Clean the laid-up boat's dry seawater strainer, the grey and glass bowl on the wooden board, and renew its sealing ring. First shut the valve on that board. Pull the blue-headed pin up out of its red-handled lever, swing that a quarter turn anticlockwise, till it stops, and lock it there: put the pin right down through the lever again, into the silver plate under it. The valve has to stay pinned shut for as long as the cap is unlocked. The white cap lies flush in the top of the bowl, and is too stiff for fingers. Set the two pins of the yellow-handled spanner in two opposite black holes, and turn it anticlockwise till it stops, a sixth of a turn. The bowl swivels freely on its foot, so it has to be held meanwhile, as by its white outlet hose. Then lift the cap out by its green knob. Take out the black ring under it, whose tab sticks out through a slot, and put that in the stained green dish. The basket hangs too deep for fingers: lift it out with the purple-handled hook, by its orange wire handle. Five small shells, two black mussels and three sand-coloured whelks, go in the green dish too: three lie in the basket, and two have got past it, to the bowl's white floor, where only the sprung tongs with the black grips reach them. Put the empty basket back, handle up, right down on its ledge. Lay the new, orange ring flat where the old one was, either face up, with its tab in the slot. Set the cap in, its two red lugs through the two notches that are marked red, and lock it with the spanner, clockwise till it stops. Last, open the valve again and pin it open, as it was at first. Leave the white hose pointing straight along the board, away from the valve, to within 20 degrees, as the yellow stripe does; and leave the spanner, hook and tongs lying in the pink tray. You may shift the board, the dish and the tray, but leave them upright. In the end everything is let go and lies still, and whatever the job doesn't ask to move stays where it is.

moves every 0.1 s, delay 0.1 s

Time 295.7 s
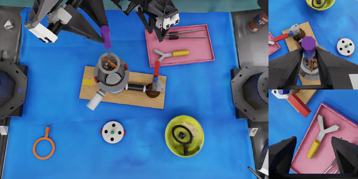C578 R521630320508589455447542574050 L491579292561570464452497412015

R478478485487496520505 L500495496
R479478485487496521508 L499496498
R480480485487496520506 L499497499
R480481485487497520507 L499497499
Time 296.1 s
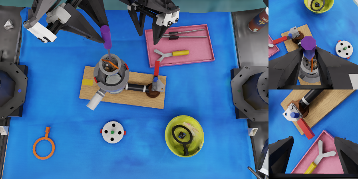C578 R515623314492581443433538564059 L491578291562569463451496413015

R480481485487497520505 L499497499
R480480484488497520505
R480480484488498521500
R480480483488498521500
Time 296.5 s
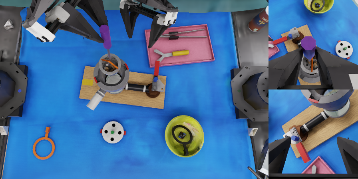C578 R508617309477569432422530556065 L491577291562569463451497413015

R479480482488498521500
R479482482489499520500
R481485482490499518500
R485488486492500514500
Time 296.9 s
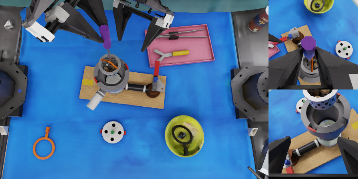C578 R502611304464554424415516551066 L491577291562569463451497413015

R487491486494500511500
R487494487496500509500
R488496488497500508500
R490496489497499507500
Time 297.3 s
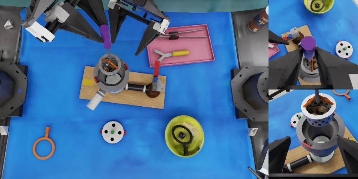C578 R498609300458546421414508550066 L491577291562569463451497413015

R491496490496499506500
R491497491496500506500
R490498491497500505500
R491500491497500504500
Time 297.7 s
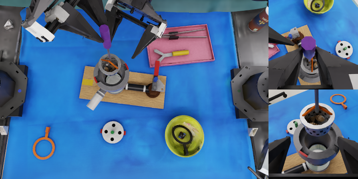C578 R496608298456541420413502549066 L491577291562569463451497413015

R493500494497500503500
R495501495
R496501497
R497502497
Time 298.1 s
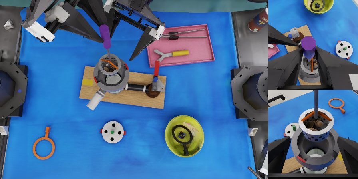C578 R495607296455540420413500549066 L491577291562569463451497413015

R497502497
R497502497
R497502498
R498503499
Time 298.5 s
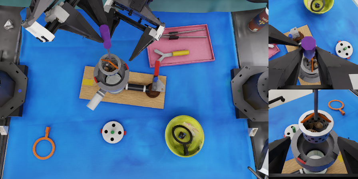C578 R495607296454538420413500550066 L491577291562569463451497413015

R498503500
R499503500
R499502500
hold
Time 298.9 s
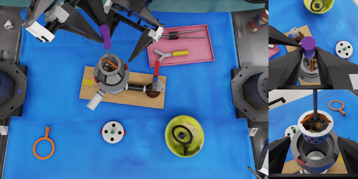C578 R495608296454538419413501549066 L491577291562569463451497413015

hold
hold
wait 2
R496504495
R494509491
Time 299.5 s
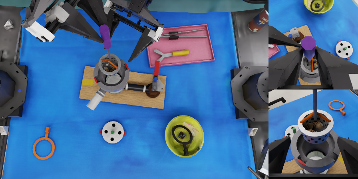C578 R494608296454538419413501550066 L491577291562569463451497413015

R494511487
R497509489
R497507491
R497506494
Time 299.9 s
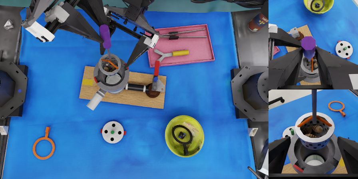C578 R492610292454538419413500549066 L491577291562569463451497413015

R496506492
R497506491
R497506492
R497505492
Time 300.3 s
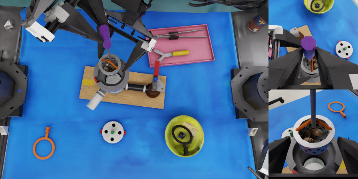C578 R490611290454538420413500550066 L491577291562569463451497413015

R498504494
R499503497
R501503499
R501502499
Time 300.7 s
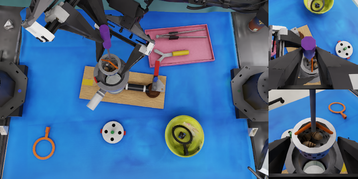C578 R490612288454538419413500549066 L491577291562569463451497413015

R501502499
R501502499
hold
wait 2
R500500500500500500460
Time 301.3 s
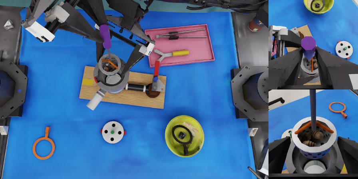C578 R490613288454538419413501549066 L491577291562569463451497413015

R500500500500500500460
R500500500501500500460
R500500500501500500460
R501500499500500500460
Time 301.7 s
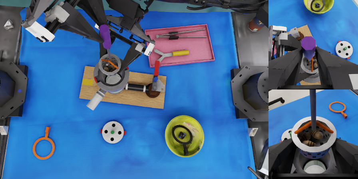C578 R490613288454538419413501550045 L491577291562569463451497413015

R501500500500500500460
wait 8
R500500502 L500503501
R500500503 L500507503500501500490
L500506502
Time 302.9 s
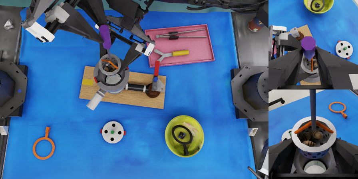C578 R490613288454538419413501550045 L491577291562569463451497413015

R500499503 L500505503
R500498501 L500504502
R499498502 L500505503
R499499502 L502505506
R499499502 L504504509
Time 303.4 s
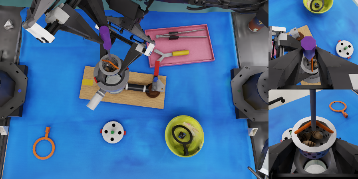C578 R490613288455538419413501549045 L491578291562569462450498414015

R499498500 L505504511
R499499501 L505504512
R499498501 L505503511
R499498500 L506502512
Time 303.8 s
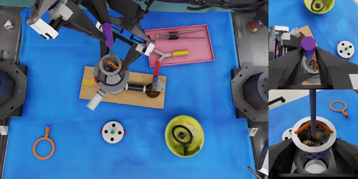C578 R490613288455538419413501549045 L492578293562569461450497414015

L505502512
R499498500 L503502508
L502503505
L501502503
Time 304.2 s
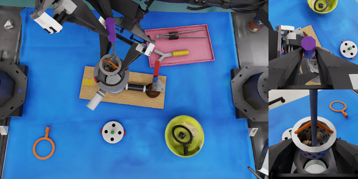C578 R490613288455538419413501549045 L493578295562569462450497413015

L501503503
L501502503
L501502503
L501501503
L501502502
hold
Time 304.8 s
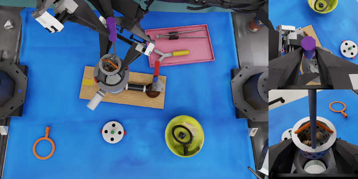C578 R490613288455538419413501549045 L493579296562569462450497413015

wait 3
L503487502501500498490
L505473503502500495490
L503466502501500497490
L500467500
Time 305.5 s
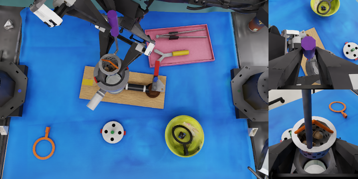C578 R490613288454538419413501549045 L495573297564567463450500414015

L497481499498500503490
L495494498498500504490
R514498504502501498490 L496501499499500504490
R529498509504502496490 L498501499
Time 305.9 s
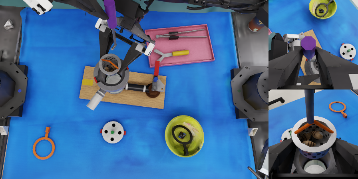C578 R490613288455538419413501549045 L494567296562568462449498414015

R537496512505502496490
R538498502507503495490
R538506489509503494490
R538511479511503493490
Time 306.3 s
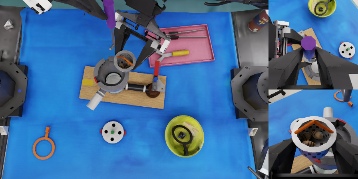C578 R501613290454545423415503552045 L493567296561569462449498414015

R527509481508501495490
R526511479508501495490
R530515478509502493490
R534516475511503493490
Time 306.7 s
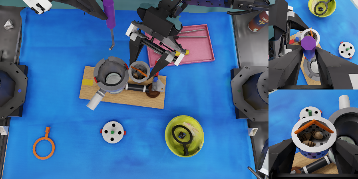C578 R510616284455556430417502555045 L493567296561569462450497414015

R536517472511503492490
R536518473512503492490
R535519474512503492490
R535520475511503492490
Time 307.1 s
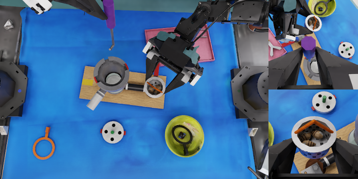C578 R521620276457568440419501559045 L493567296561569462450497414015

R536520475511503492490
R536521476511503491490
R537521476511503491490
R537522477511502490490
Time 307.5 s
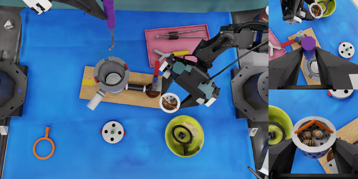C578 R532625267461578451423501563045 L493567296561569462450497414015

R536522477512502490490
R525517486509501493490
R526517487509500493490
R530521488509502491490
